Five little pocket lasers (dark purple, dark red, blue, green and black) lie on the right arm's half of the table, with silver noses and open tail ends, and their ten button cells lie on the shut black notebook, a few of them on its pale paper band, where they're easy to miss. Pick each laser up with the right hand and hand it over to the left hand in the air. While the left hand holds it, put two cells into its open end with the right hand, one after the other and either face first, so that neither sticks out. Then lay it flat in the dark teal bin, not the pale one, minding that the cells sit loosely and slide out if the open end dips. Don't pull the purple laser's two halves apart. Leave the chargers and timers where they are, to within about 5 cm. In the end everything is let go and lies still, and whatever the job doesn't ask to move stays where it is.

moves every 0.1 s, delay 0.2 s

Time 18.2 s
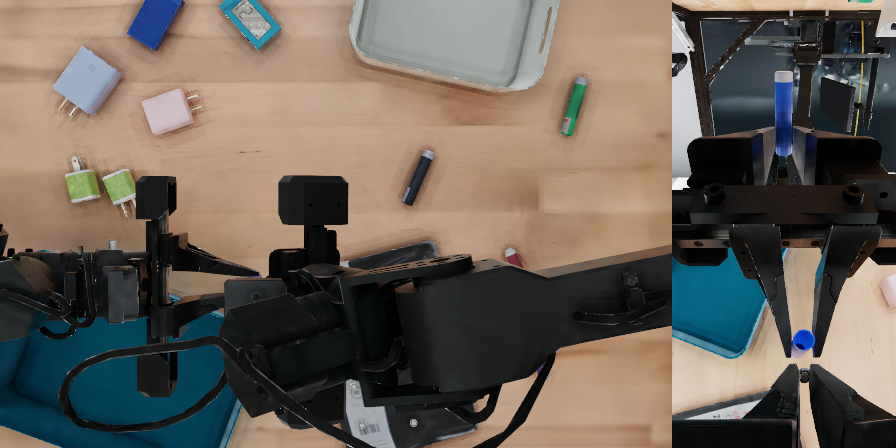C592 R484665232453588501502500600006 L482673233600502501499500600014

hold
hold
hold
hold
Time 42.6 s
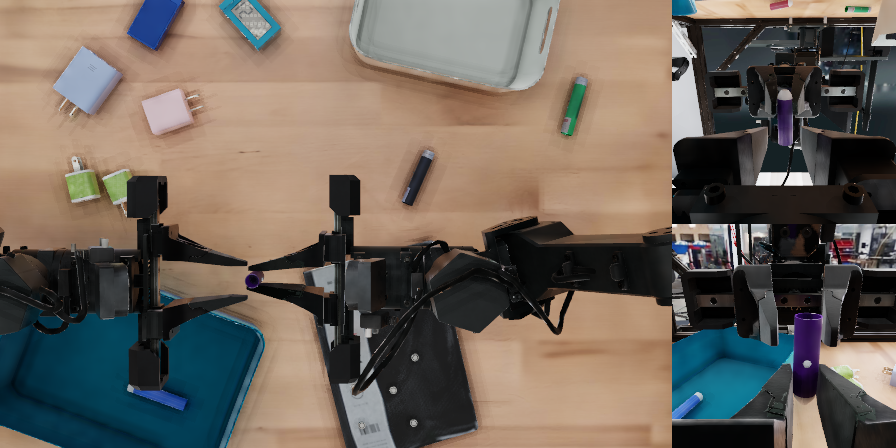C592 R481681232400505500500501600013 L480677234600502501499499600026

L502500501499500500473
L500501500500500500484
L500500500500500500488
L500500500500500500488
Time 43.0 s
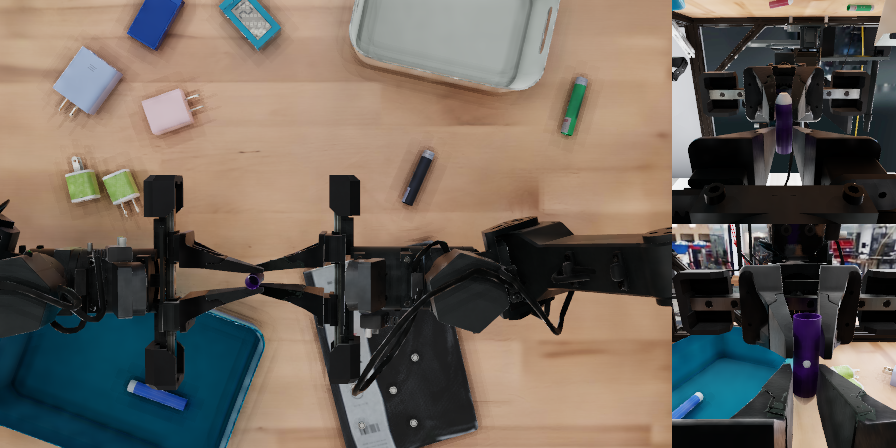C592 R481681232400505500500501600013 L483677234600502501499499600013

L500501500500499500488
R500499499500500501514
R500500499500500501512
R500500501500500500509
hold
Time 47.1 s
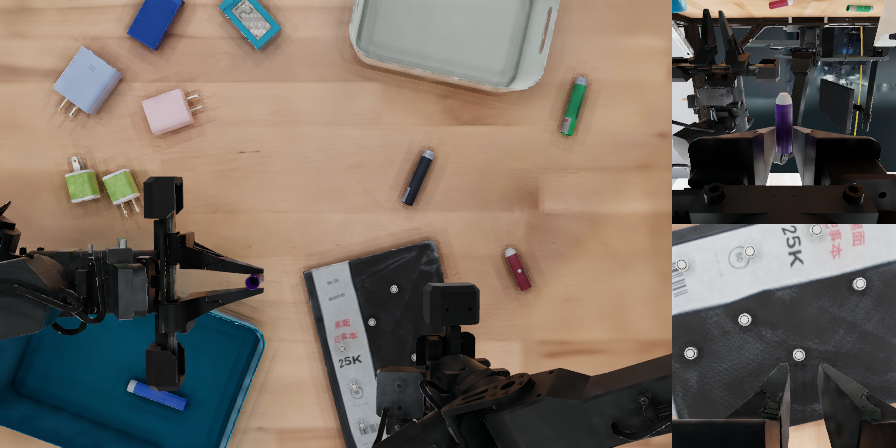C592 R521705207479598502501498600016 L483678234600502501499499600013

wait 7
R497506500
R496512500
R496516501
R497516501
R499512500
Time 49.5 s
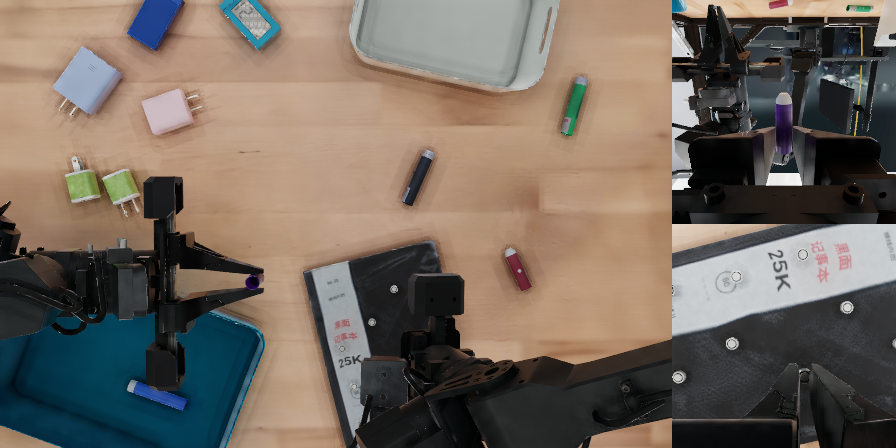C592 R514701212476597501502500600006 L483678234600502501499499600013

R466460529499500509494
R465462529500500509494
R465463528501500509494
R465463526501500509494
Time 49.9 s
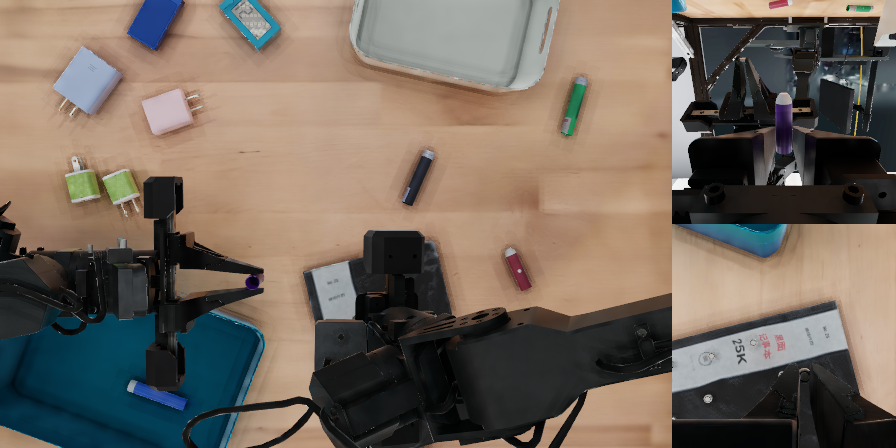C592 R502687221466594500502501600006 L483678234600502501499499600013

R468466522502500508494
R472469517502500507494
R481478510501500504494
R488485504
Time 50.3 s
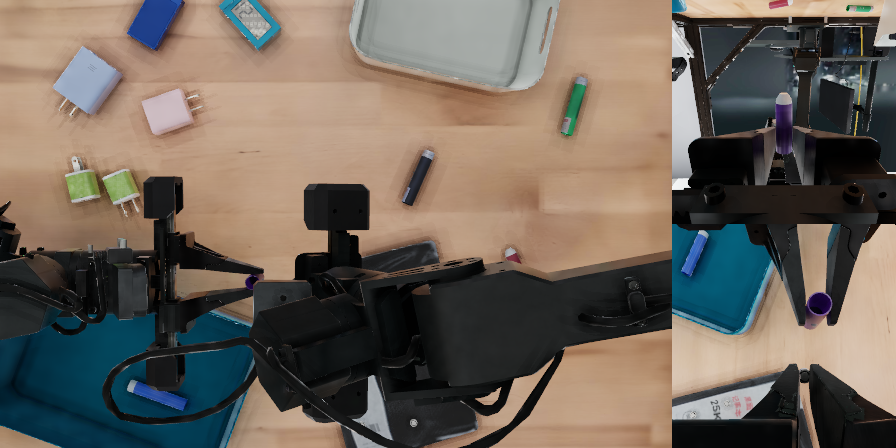C592 R487672231454589501502500600006 L483678234600502501499499600013

R494494502
R498498500
hold
hold
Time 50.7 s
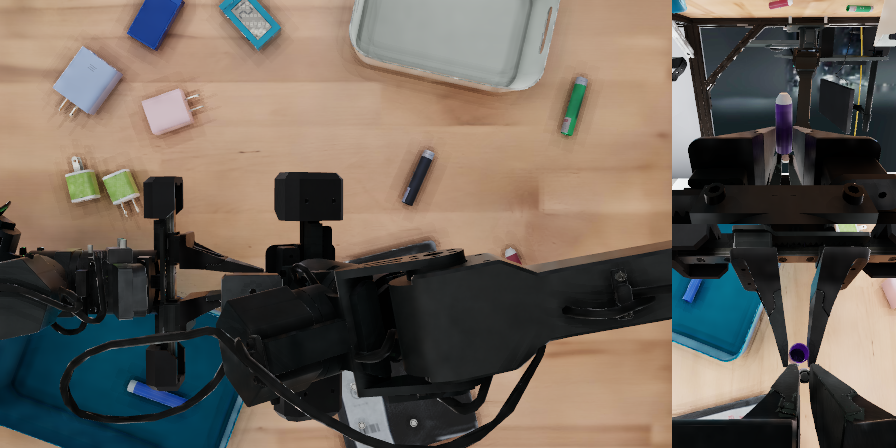C592 R484669232453588501502500600006 L483678234600502501499499600013

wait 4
R497502499
R492504498
R492505499
R493505499501501499494
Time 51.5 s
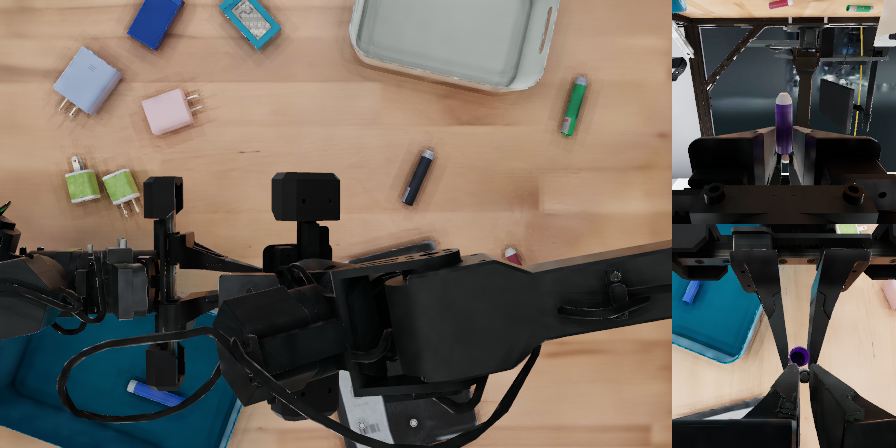C592 R483669232453588501502500600006 L483678234600502501499499600013

R496503500
hold
R500500501500500501514
R500500500500500500510
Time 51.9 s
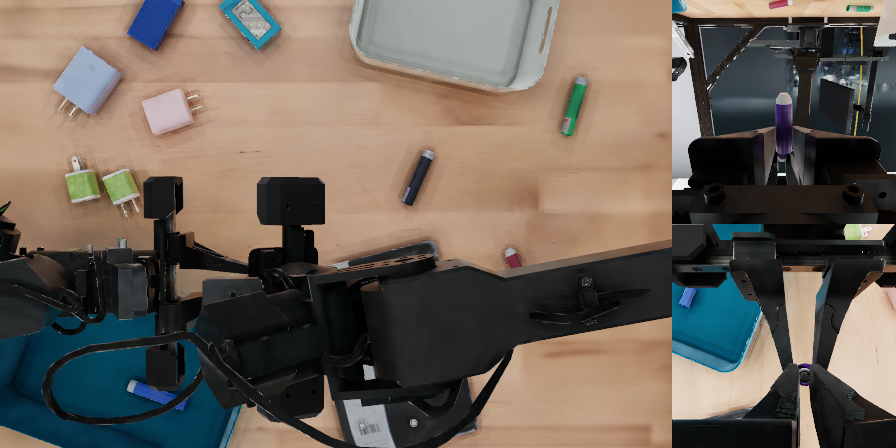C592 R480671231454589502502499600006 L483678234600502501499499600013

R500500500500500500507
hold
hold
hold
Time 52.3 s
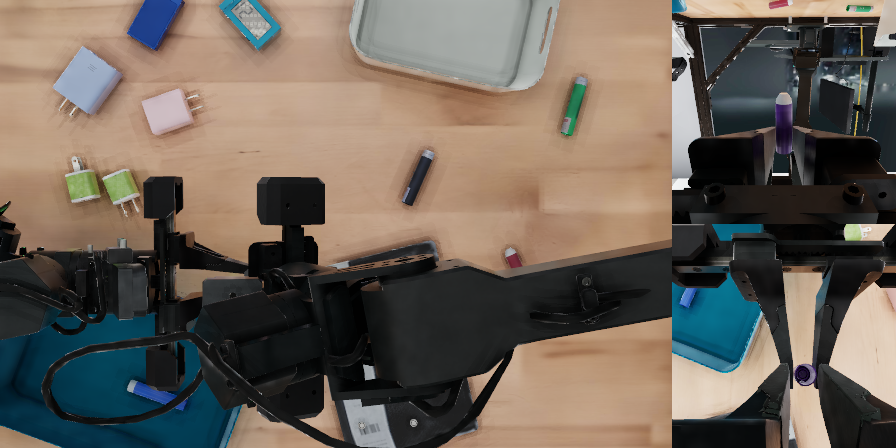C592 R480671231454589502502499600016 L483678234600502501499499600013

R508502496
R516505493
R522510486499500498500
R524514479498499497500
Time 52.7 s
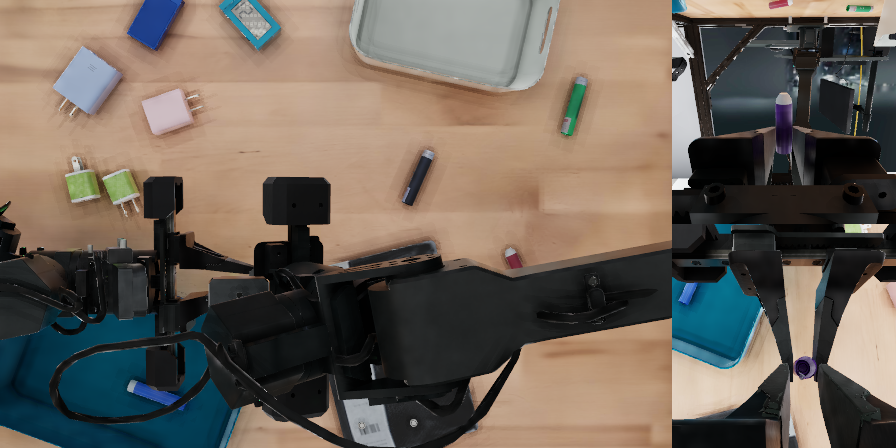C592 R483672230454589502502499600016 L483678234600502501499499600013

R523515479498499496500
R521515478499500496500
R522516477499500495500
R523517475498499495500
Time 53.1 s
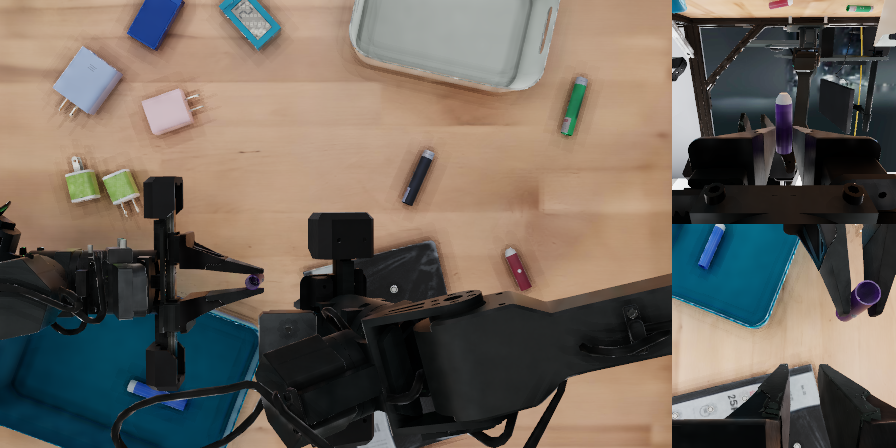C592 R492676223457590500501501600016 L483678234600502501499499600013

R521518475498500495500
R521518475499500495500
R520518475500500495500
R521520475500500495500
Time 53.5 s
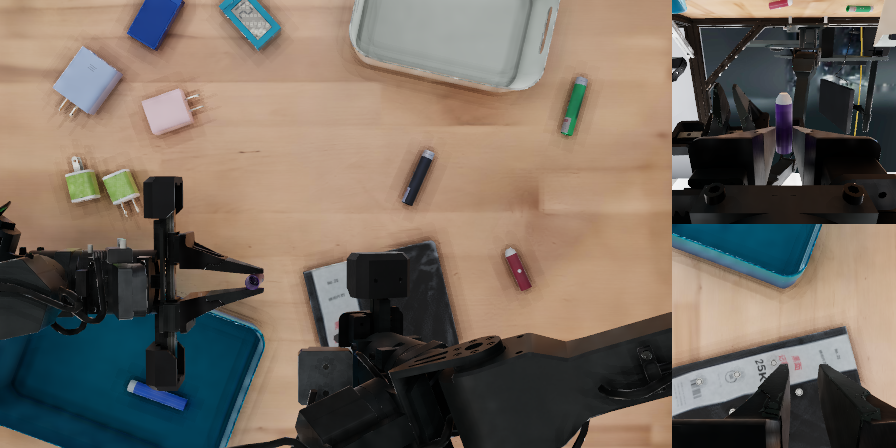C592 R501683214464593499502502600016 L483678234600502501499499600013

R520519474500500495500
R520520475500500495500
R518520475500500495500
R519521476501500495500
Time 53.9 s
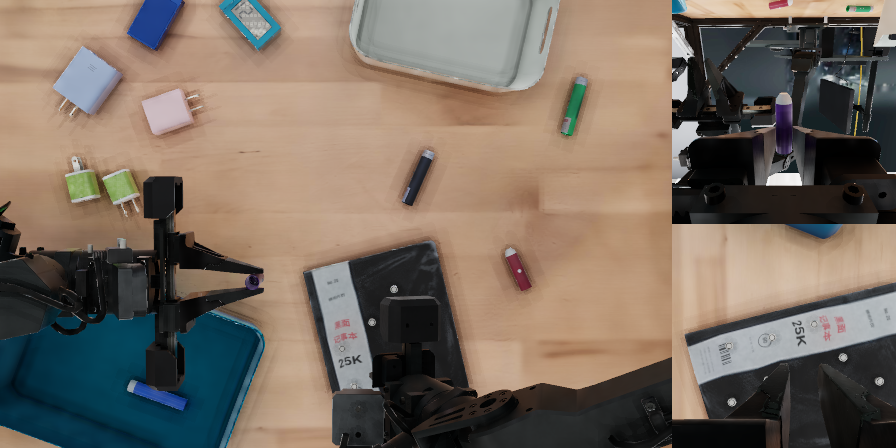C592 R509690204470595499501502600016 L483678234600502501499499600013

R516518478501500496500
R511513485
R508511489501500498500
R508511489
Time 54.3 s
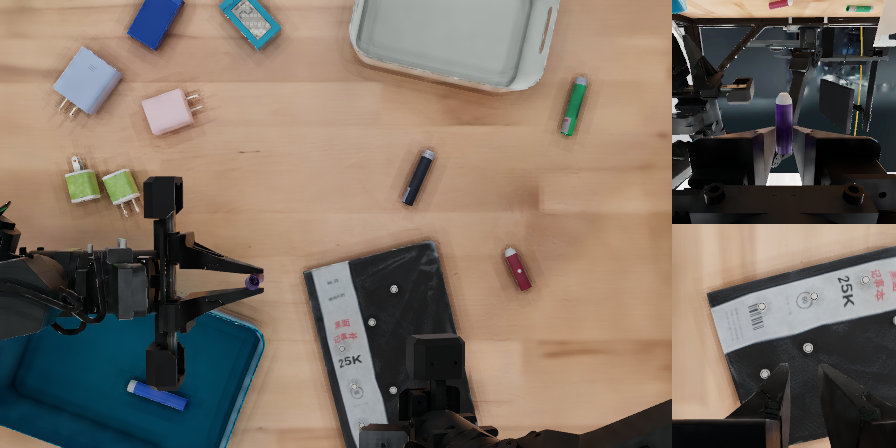C592 R516697195475597500501500600016 L483678234600502501499499600013

R508510489501500498500
R506508492
R504506494
R503506495
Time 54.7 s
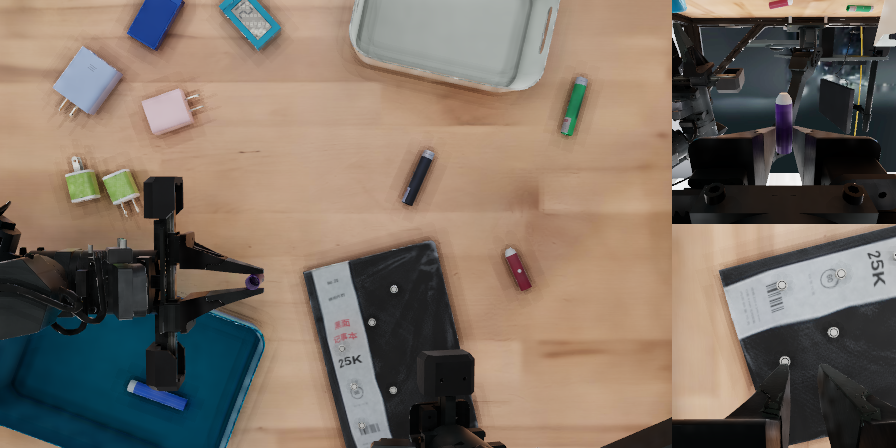C592 R520702191478597502502499600016 L483678234600502501499499600013

R503505496500499499500
R502505498
R501504498
R502505498
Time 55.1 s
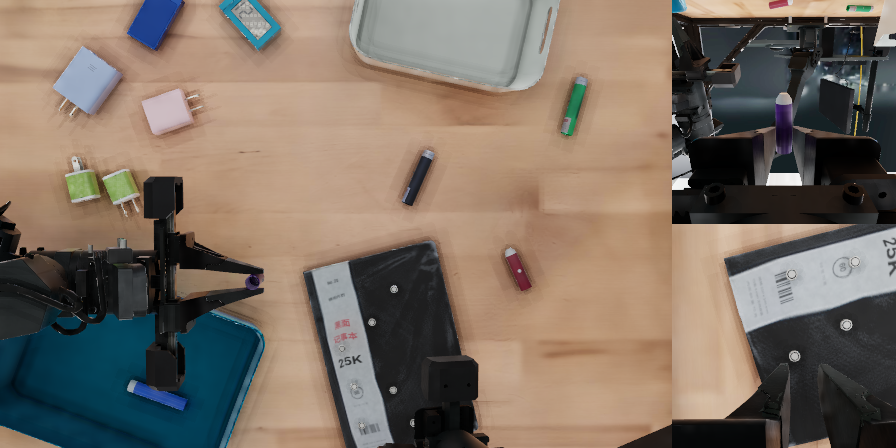C592 R521703190478598502501498600016 L483678234600502501499499600013

R502506498501500499500
R501504498
R500502498
hold
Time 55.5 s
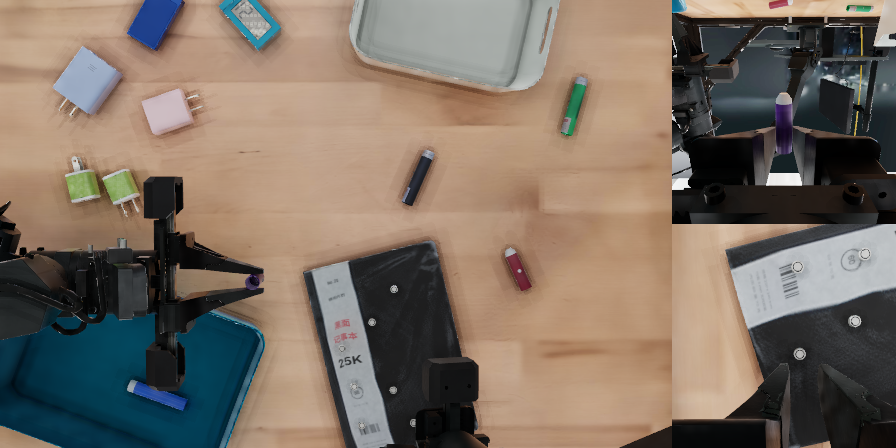C592 R521705189479598502501498600016 L483678234600502501499499600013

hold
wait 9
R498506501
R497512501
R497515502
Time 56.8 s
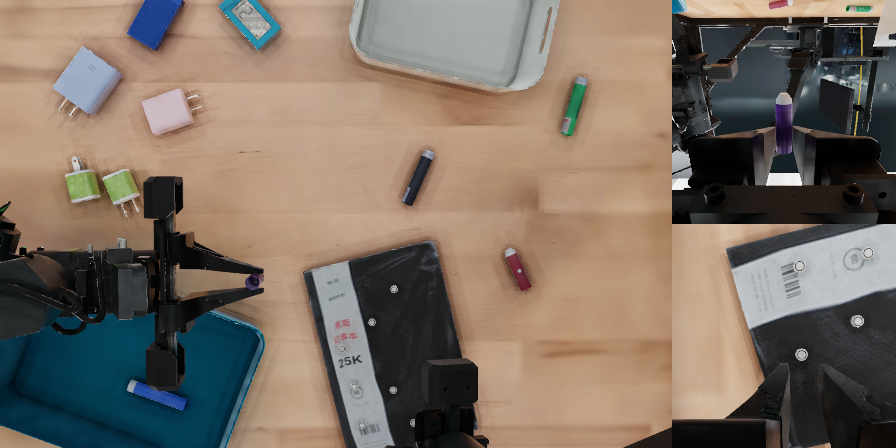C592 R521706189479598503501498600016 L483678234600502501499499600013

R497514500
R499511500
R500507501
R500503501500500500484
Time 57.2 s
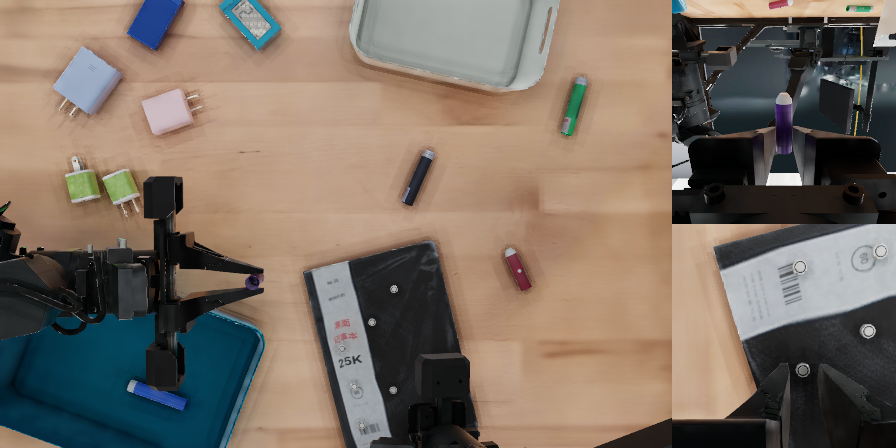C592 R520711189479598503501498600016 L483678234600502501499499600013

R500501500500500500484
R500500500500500500494
R501500500500500499494
R500500500499500500494
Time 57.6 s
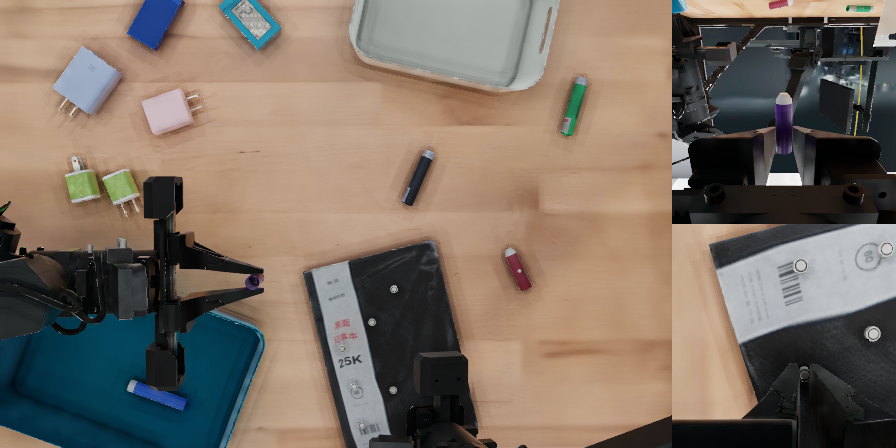C592 R520712189479598503501498600006 L483678234600502501499499600013

R498492504
R496483507
R488471518499500501494
R482465528499500503494
